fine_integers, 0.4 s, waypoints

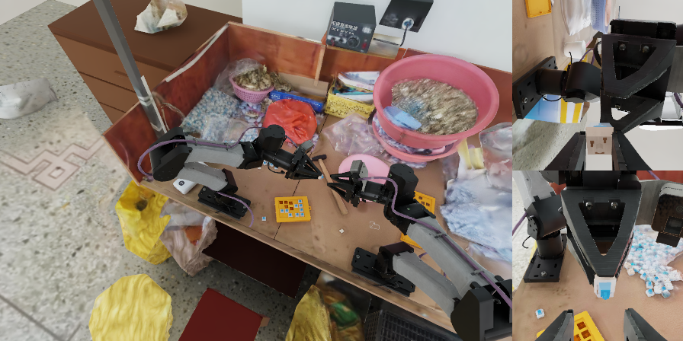R 120 -42 233, 1 98 -21, 100 -1 0, 26. L 125 12 228, 1 -99 -14, 2 -14 99, 13. Camera -353 0 928, 49 23 -84, 43 -90 0
11982,-4175,23292,-13700,-13554,-11083,2630,12461,1234,22789,17132,283,-46,1315

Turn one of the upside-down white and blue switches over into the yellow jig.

12303,-2624,24086,-12834,-12737,-11641,2501,12344,277,24205,15809,189,3,576
